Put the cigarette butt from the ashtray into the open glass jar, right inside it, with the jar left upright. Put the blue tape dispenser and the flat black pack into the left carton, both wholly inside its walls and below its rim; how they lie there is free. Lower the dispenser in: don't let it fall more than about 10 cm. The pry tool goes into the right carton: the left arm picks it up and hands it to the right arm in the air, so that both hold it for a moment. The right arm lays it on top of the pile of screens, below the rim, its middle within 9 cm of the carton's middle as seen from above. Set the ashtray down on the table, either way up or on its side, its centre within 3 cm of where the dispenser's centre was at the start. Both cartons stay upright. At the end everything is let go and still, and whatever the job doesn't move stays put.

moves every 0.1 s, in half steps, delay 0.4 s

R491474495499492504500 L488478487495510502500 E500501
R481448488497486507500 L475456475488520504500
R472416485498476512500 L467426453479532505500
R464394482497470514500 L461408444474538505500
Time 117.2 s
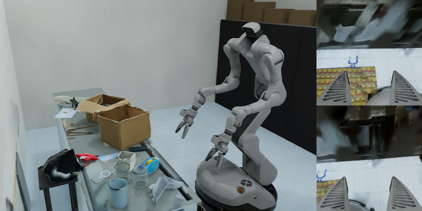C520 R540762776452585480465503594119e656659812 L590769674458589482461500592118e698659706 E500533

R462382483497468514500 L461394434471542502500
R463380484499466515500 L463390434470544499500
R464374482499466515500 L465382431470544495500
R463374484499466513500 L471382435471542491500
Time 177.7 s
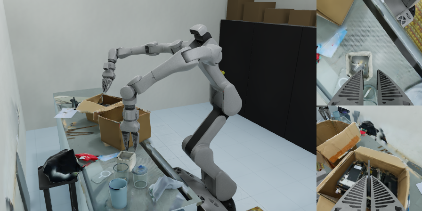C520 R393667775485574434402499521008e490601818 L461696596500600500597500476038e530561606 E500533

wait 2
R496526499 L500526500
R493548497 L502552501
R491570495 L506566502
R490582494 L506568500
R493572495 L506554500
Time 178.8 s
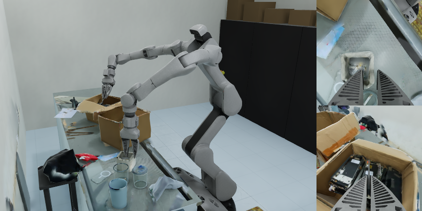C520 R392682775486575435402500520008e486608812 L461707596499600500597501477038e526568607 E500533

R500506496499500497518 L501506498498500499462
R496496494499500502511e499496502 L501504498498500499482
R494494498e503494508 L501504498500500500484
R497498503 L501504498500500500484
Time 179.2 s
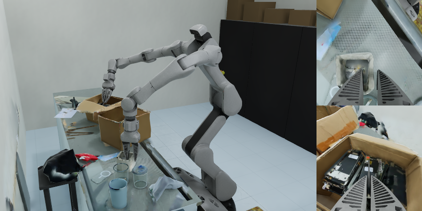C520 R392690775486575435402500520011e484612807 L461712596500600500597500477028e525571608 E500533

R493496502 L501504498500500500484
R493494497 L501504498
R494496498 L501504498
R496498499 L501504498
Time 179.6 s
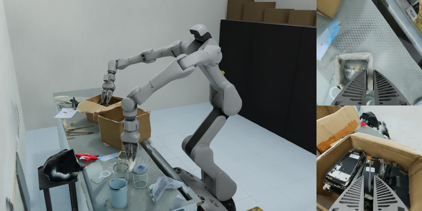C520 R393690774487575435402500519023e484613806 L461712596500600500597500477017e525571608 E500533

L501504498
L501504498
L501504498
L501504498
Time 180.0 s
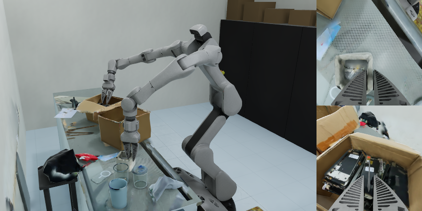C520 R392690774487575435402500520023e484612807 L461712596500600500597500477017e525570607 E500533

L501504498
L503504499
L503504499
L501504498
L501504498
L503504499
L503504499
R501478509 L510476497
R502456516 L517450494
R503422520500500500513 L558452477
R503398520498500499513 L599472466
R502388518500502500523 L621484465
R494378510499500502518 L613484468
R493396506499500502517 L587484475
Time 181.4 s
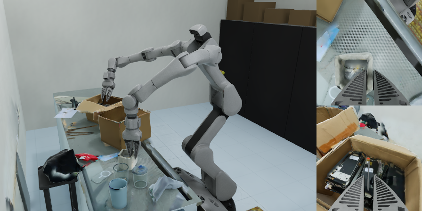C520 R392684776487575435402500520026e485609810 L466708596501600500597499476017e529567605 E500533

R481398499495500507511 L560486482e587504469
R481428493495498507506 L523488490e550508483
R485460494498498506500 L507496498
R488476493 L496496499
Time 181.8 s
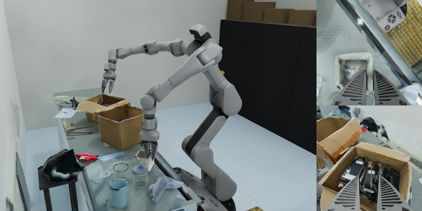C520 R395666780488576436402503521054e488596818 L493706589502600500597498476017e549560594 E500533

R497492497 L495496496
L495496496
R501496498 L495496496
L497496497
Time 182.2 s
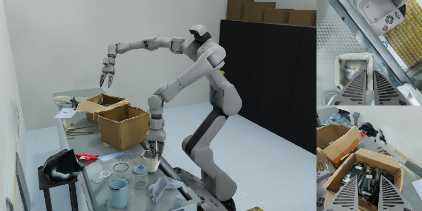C520 R393658779486575435402501522059e488590819 L497705588501600501597500477017e557560591 E500533

hold
hold
hold
hold
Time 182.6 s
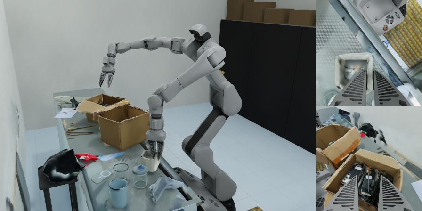C520 R392657779486575435402500521059e488589819 L496705588500600500597500477017e557560591 E500533

L500518500499500497490
L502536501
L505538504
L507528505
L503518503
L503512503
